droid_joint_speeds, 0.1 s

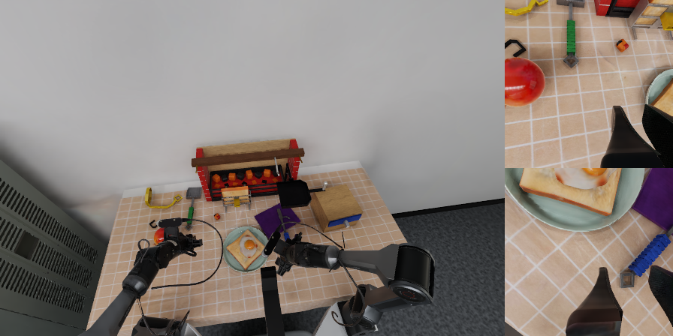R joints 55 83 -35 -27 34 23, 197 -103 77, 38 13 -91, 77 -59 24, 44. L joints -10 63 -31 -15 25 2, 262 224 139, 57 -21 -80, -11 -98 18, 23. Camera -121 14 939, 65 -4 -76, -10 -99 -3

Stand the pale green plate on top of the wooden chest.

[0.11, 0.13, -0.07, 0.05, -0.12, -1.19, 0.55, 0.19, -0.09, 0.04, -0.12, -0.10, 0.63, 0.75]
